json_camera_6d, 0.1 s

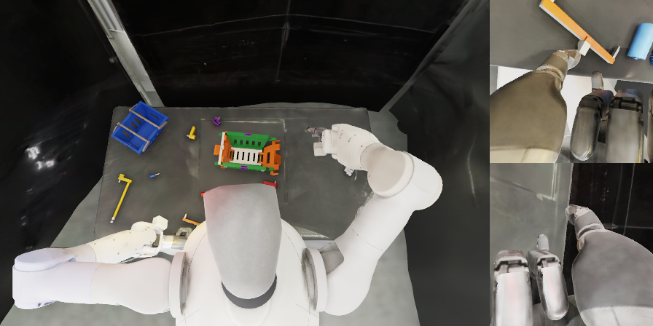R 262 -116 1146, -66 -16 73, -67 -32 -67, 42, tips -52 -68 200, -48 -120 200, -25 -77 96, -5 -80 91, 13 -87 82. L -201 275 1142, 43 -34 84, 88 38 -29, 28, tips -45 77 195, -45 115 196, -25 77 98, -4 79 93, 14 85 83. Camera 1210, 0 -32 -95
{"right": {"position": [0.262, -0.116, 1.146], "rotation": [-0.344, 0.933, -0.105, -0.665, -0.321, -0.674], "gripper": 0.042, "thumb": [-0.052, -0.068, 0.200], "index": [-0.048, -0.120, 0.200], "middle": [-0.025, -0.077, 0.096], "ring": [-0.005, -0.080, 0.091], "little": [0.013, -0.087, 0.082]}, "left": {"position": [-0.201, 0.275, 1.142], "rotation": [0.218, -0.861, -0.460, 0.878, 0.379, -0.294], "gripper": 0.028, "thumb": [-0.045, 0.077, 0.195], "index": [-0.045, 0.115, 0.196], "middle": [-0.025, 0.077, 0.098], "ring": [-0.004, 0.079, 0.093], "little": [0.014, 0.085, 0.083]}}

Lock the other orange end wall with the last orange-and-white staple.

{"right": {"position": [0.262, -0.116, 1.146], "rotation": [-0.343, 0.933, -0.105, -0.665, -0.320, -0.675], "gripper": 0.045, "thumb": [-0.052, -0.068, 0.200], "index": [-0.048, -0.120, 0.200], "middle": [-0.025, -0.077, 0.096], "ring": [-0.005, -0.080, 0.091], "little": [0.013, -0.087, 0.082]}, "left": {"position": [-0.199, 0.272, 1.147], "rotation": [0.218, -0.860, -0.461, 0.877, 0.380, -0.293], "gripper": 0.028, "thumb": [-0.046, 0.076, 0.196], "index": [-0.045, 0.115, 0.196], "middle": [-0.025, 0.077, 0.098], "ring": [-0.004, 0.079, 0.093], "little": [0.014, 0.085, 0.083]}}
